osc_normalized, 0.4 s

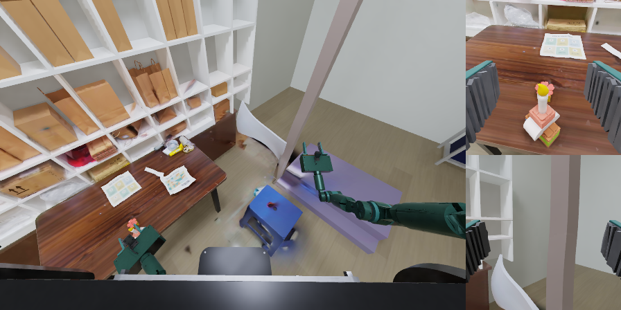R 677 -451 244, 94 0 33, 0 -100 1, 80. L 206 436 204, 53 77 -34, 82 -57 1, 58. Base. Camera 61 1 891, 64 1 -77, 1 -100 -1

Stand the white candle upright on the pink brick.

done
